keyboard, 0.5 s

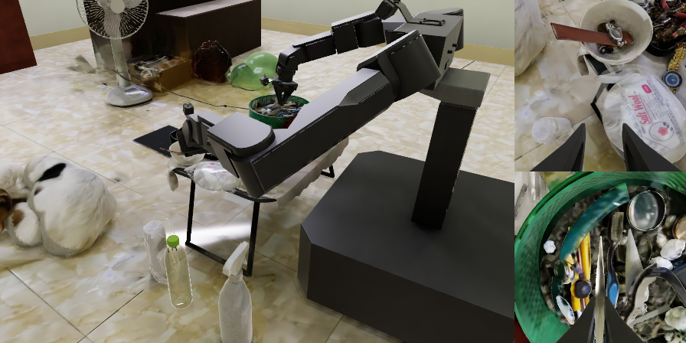R 95 589 1509, -13 99 -6, -43 0 90, 7. L -185 548 1019, -26 77 59, 91 0 41, 32. Camera 675, 0 52 86, 100 0 0

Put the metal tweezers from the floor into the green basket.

R> f30 z13
